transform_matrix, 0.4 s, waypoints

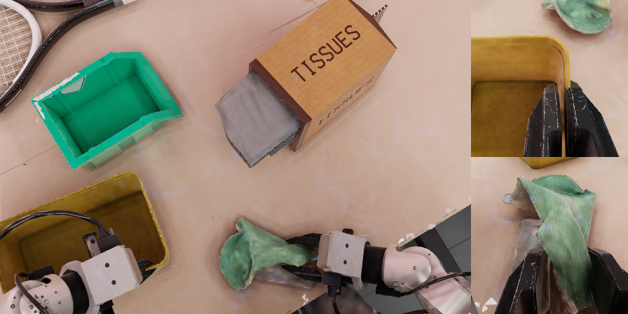R 168 -56 17, 54 73 -42, 81 -59 0, 31. L 235 124 81, -1 -75 -66, -100 6 -4, 2. Camera 140 46 840, 22 -11 -97, -45 -89 0
right matrix: 0.249 0.807 0.536 0.168 0.339 -0.591 0.732 -0.056 0.907 -0.001 -0.420 0.017; gripper: 0.031
left matrix: -0.070 -0.997 -0.013 0.235 -0.662 0.056 -0.748 0.124 0.747 -0.043 -0.664 0.081; gripper: 0.002

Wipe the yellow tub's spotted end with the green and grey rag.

right matrix: 0.251 0.809 0.532 0.168 0.340 -0.588 0.734 -0.056 0.906 -0.003 -0.423 0.047; gripper: 0.000
left matrix: -0.071 -0.997 -0.017 0.235 -0.658 0.060 -0.751 0.124 0.750 -0.042 -0.660 0.112; gripper: 0.000
